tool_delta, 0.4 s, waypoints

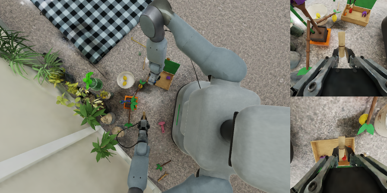R 62 1142 207, -1 99 -13, -91 4 40, 19. L -19 1091 -99, 2 77 64, 100 -1 -2, 19. Camera 1251, -1 100 6, 100 1 0

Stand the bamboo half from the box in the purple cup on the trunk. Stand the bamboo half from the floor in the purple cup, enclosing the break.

R580535441506549491493 L537443448494551506493
